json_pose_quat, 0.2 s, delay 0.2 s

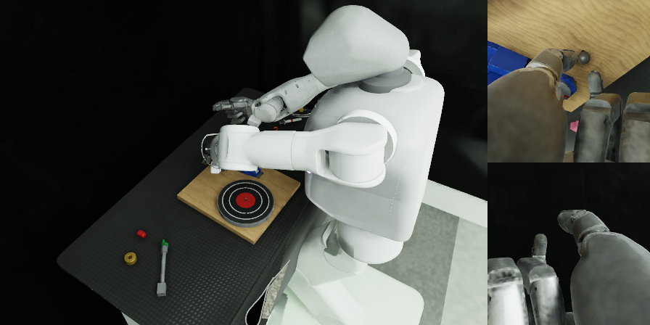R 604 -121 197, 56 83 5, -68 42 60, 25, tips -43 -79 196, -38 -110 194, -21 -77 97, -3 -80 91, 17 -87 79. L 499 14 44, 0 0 -100, 94 -34 0, 24, tips -43 84 194, -41 113 193, -20 80 101, 0 82 92, 19 85 84. Camera -75 837 1086, 35 -61 -71, -86 -51 1
{"right": {"position": [0.604, -0.121, 0.197], "rotation": [0.496, -0.114, 0.681, 0.526], "gripper": 0.025, "thumb": [-0.043, -0.079, 0.196], "index": [-0.038, -0.110, 0.194], "middle": [-0.021, -0.077, 0.097], "ring": [-0.003, -0.080, 0.091], "little": [0.017, -0.087, 0.079]}, "left": {"position": [0.499, 0.014, 0.044], "rotation": [0.001, 0.817, 0.576, -0.002], "gripper": 0.024, "thumb": [-0.043, 0.084, 0.194], "index": [-0.041, 0.113, 0.193], "middle": [-0.020, 0.080, 0.101], "ring": [0.000, 0.082, 0.092], "little": [0.019, 0.085, 0.084]}}

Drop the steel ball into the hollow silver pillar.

{"right": {"gripper": 0.027}, "left": {"position": [0.500, 0.014, 0.034], "rotation": [0.001, 0.818, 0.575, -0.001], "gripper": 0.027}}
